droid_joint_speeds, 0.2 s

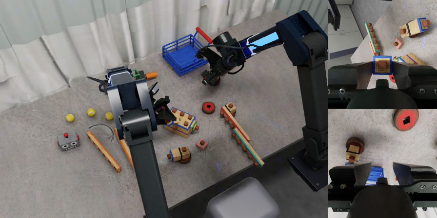R joints 3 123 71 -10 -7 -12, 465 -210 98, 43 16 -89, -29 96 4, 46. L joints -13 134 100 -75 48 34, 329 44 173, -43 -67 -61, 40 47 -79, 31. Camera -169 354 1037, 51 -29 -81, -51 -86 -1

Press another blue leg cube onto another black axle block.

[-0.13, -0.05, -0.11, 0.15, 0.26, 0.41, 0.45, 0.00, 0.01, 0.01, 0.00, 0.00, 0.00, 1.00]
